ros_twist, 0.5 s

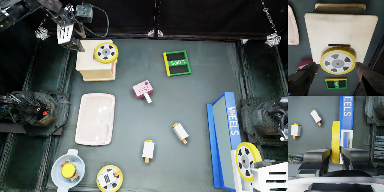R -190 -251 294, 28 10 -95, 3 -99 -10, 14. L 235 285 202, 2 -33 -94, 99 10 -1, 61. Camera -201 28 784, 36 2 -93, 4 -100 -1

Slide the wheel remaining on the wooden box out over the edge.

right_twist: {linear: {x: -0.043, y: -0.039, z: -0.010}, angular: {x: -0.14, y: -0.05, z: -0.04}}
right_gripper: {position: 0.000}
left_twist: {linear: {x: 0.000, y: -0.001, z: -0.001}, angular: {x: 0.00, y: 0.00, z: 0.00}}
left_gripper: {position: 0.061}
